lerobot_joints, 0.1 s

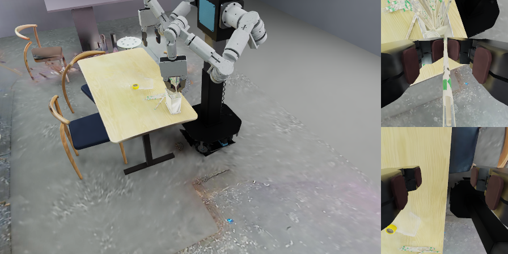R joints 152 -109 -63 -99 121 -142 -143, 353 -433 169, -1 0 -100, -100 -2 1, 101. L joints -146 -63 133 -98 -78 113 53, 461 307 189, -15 -27 -95, -92 40 3, 15. Camera 1020 1642 1186, -33 -66 -67, -90 44 0
{"right_j1.pos": 152.5, "right_j2.pos": -108.5, "right_j3.pos": -63.2, "right_j4.pos": -98.9, "right_j5.pos": 121.2, "right_j6.pos": -142.0, "right_j7.pos": -142.9, "right_grip.pos": 100, "left_j1.pos": -146.2, "left_j2.pos": -63.1, "left_j3.pos": 132.5, "left_j4.pos": -97.8, "left_j5.pos": -78.5, "left_j6.pos": 113.4, "left_j7.pos": 53.2, "left_grip.pos": 14}

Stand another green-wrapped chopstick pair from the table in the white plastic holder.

{"right_j1.pos": 152.5, "right_j2.pos": -108.5, "right_j3.pos": -63.2, "right_j4.pos": -98.9, "right_j5.pos": 121.2, "right_j6.pos": -142.0, "right_j7.pos": -142.9, "right_grip.pos": 100, "left_j1.pos": -143.4, "left_j2.pos": -63.4, "left_j3.pos": 132.8, "left_j4.pos": -99.1, "left_j5.pos": -76.5, "left_j6.pos": 112.3, "left_j7.pos": 53.4, "left_grip.pos": 14}
